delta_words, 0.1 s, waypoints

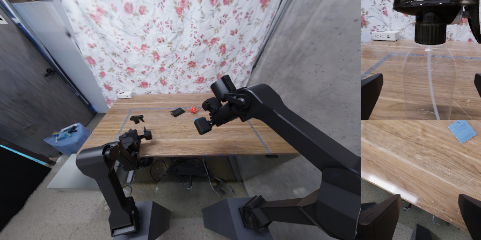R 128 358 317, -21 88 43, 89 -1 46, 54. L -297 527 429, -19 4 98, 98 0 19, 86. Camera 621, -1 72 70, 100 2 0

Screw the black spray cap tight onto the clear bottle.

R right 1 tipaway 0 open 1 L right 6 up 25 near 29 tipaway 0 close 1
